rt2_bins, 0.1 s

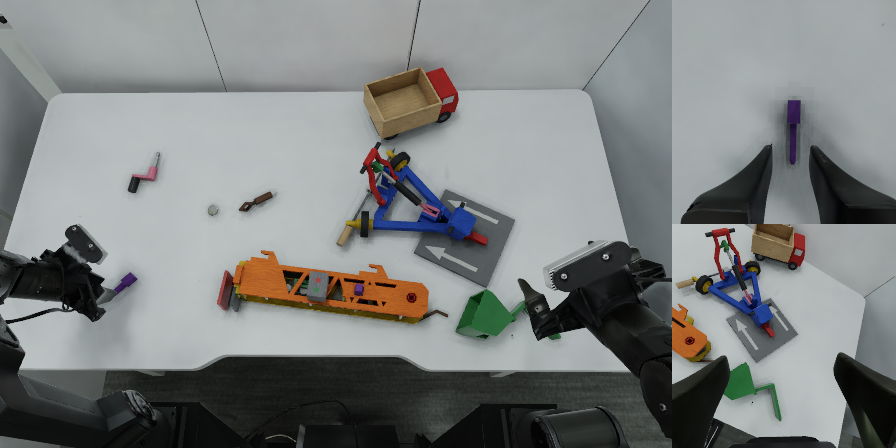R 196 -278 260, 71 11 -69, 41 -86 29, 90. L 230 423 40, 19 -19 -96, -69 -72 1, 31. Camera 2 -3 847, 40 2 -92, 1 -100 -2

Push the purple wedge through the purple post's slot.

0 128 128 128 128 128 128 24 128 128 126 128 128 128 178
